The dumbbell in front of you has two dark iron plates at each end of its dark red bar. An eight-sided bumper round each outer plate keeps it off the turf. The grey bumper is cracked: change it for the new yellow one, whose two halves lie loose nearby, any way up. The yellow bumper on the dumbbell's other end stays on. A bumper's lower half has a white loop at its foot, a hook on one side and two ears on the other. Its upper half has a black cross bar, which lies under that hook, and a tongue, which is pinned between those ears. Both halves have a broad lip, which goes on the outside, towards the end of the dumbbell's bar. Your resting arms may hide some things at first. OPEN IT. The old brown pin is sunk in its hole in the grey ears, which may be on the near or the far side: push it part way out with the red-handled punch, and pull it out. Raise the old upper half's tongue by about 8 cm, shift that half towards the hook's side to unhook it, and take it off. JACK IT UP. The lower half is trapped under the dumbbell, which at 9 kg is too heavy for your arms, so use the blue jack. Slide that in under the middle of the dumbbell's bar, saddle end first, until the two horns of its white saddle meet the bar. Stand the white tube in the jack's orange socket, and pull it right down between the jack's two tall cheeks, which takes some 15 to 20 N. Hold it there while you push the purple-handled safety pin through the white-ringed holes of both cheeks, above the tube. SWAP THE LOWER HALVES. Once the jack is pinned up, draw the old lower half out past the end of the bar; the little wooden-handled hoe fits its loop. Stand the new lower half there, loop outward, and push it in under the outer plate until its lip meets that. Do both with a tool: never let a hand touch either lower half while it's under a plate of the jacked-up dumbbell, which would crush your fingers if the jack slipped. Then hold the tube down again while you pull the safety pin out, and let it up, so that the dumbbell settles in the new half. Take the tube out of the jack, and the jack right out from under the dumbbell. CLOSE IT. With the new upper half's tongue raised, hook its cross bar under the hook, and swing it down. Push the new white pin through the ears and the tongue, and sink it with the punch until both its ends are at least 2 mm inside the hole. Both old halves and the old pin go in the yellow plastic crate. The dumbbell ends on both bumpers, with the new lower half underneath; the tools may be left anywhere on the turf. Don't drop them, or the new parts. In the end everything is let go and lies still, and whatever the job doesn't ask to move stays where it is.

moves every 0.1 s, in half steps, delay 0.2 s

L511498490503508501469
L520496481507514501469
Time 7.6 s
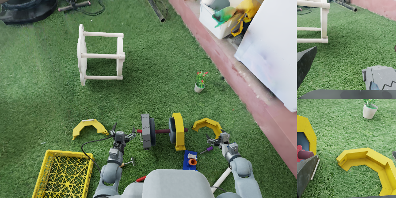C564 R596804341480556581597500525102e611741192 L461769344515527595599499485102e433745183

L538498456513530504477
L557500435519544506494e420438480
L565518424523552511500e415444496
L569528424529554517500
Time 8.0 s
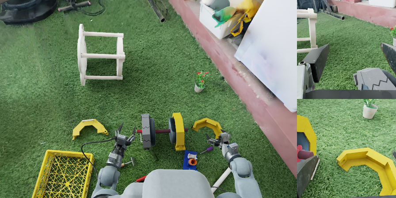C564 R596804341480556581597500525102e611741192 L468766339531518593595503468071e427740181

L565546429528554524500
L563552434529554526500
L555556445530552528500
L552560449529550530500
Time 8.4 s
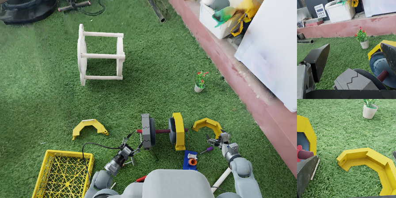C564 R596804341480556581597500525102e611741192 L481769325560507580577521440071e414733183

L544560455527546531500
L538556460524544530500
L530554467521542528500
L526550471520540526500
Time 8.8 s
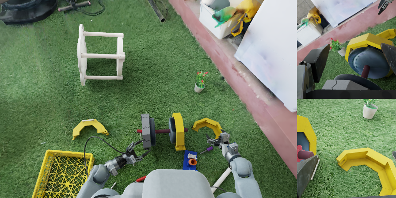C564 R596804341480556581597500525102e611741192 L494781312586509550539553424071e406737196

L522550473518538527500e466504566
L520548474518536527500e463498568
L518546473516536528500
L516546474515536526500
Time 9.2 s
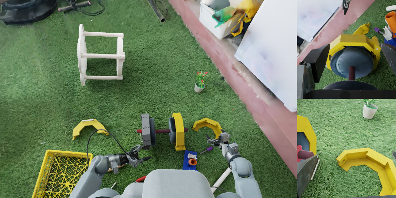C564 R596804341480556581597500525102e611741192 L500791306594522526504568427071e400739209

L512544476515538526500e444470602
L509546473515538526500e457472600
L507544474515538526500
L505544475513538525500
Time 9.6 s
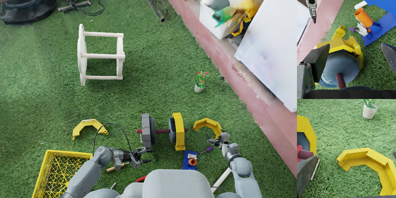C564 R596804341480556581597500525102e611741192 L503801300592538504472573438071e392736225

L501540479514536522500e484480589
L496540479514536522500
L495540478512536523500
L494538479514536522500
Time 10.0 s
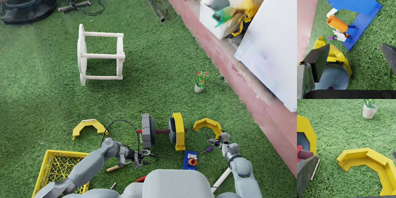C564 R596804341480556581597500525102e611741192 L504810294583554485445572457071e388733242

L489536479513534520500
L488536477513534520500
L486536478514536520500
L487532475514538520500e515474582
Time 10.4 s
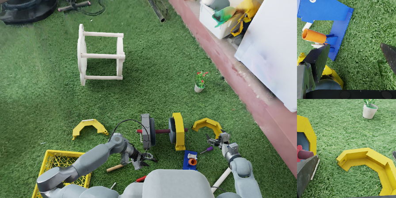C564 R596804341480556581597500525102e611741192 L502818290567568472426564479071e389729258

L483530475514540520500e518470583
L482528473516542519500
L475528472516542519500
L473526469517542516500e525474566
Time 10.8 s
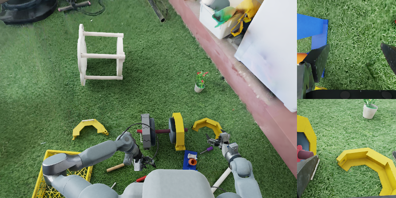C564 R596804341480556581597500525102e611741192 L498825285547580464416553507071e392724273

L468526472519544515500
L466522468519544515500
L462518465520544512500
L460516464522546511500e515478533
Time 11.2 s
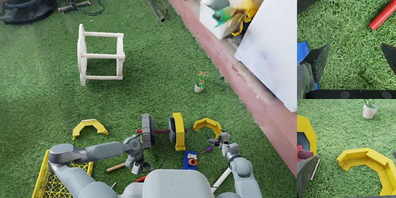C564 R596804341480556581597500525102e611741192 L491832279525590464417539539071e396721284

L454514463522544509500e508478525
L453510461523544506500
L445504458523544506500
L444502457524542503500e491476505
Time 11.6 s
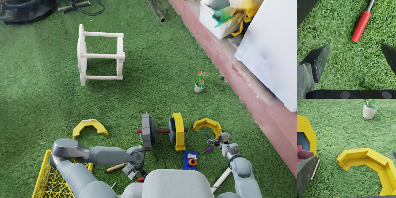C564 R596804341480556581597500525102e611741192 L482836274508597476432523569071e398717289

L448500455522538500500e491470509
L446498460521536501500
L460496471514524502500
L477496476507514501500
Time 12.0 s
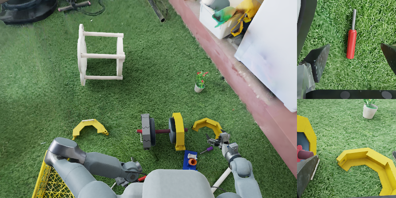C564 R596804341480556581597500525102e611741192 L470837268501600494455506589071e396713289

L492498488504508500500e512486523
L495500491e515488526
hold
hold
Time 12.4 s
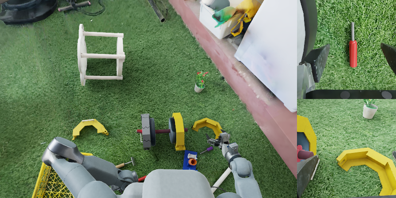C564 R596804341480556581597500525102e611741192 L466837264500600499464501593071e395711289

hold
hold
hold
L511508504496500502471
L517518507493500508471
